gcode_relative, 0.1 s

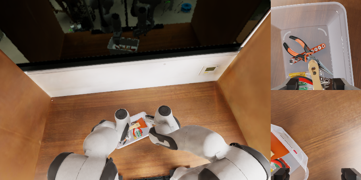R 347 -123 170, 0 0 -100, -41 -91 -1, 65. L 369 113 144, 3 -1 -100, 98 19 2, 43. Camera 65 49 1203, 50 -3 -87, -10 -99 -2

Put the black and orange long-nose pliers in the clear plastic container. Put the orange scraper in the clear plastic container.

T1 G91 G1 X0.0 Y0.0 Z0.0 A0.0 B0.0 C0.0 S65.3
T2 G91 G1 X-2.7 Y12.7 Z10.7 A0.1 B0.0 C-3.9 S42.7
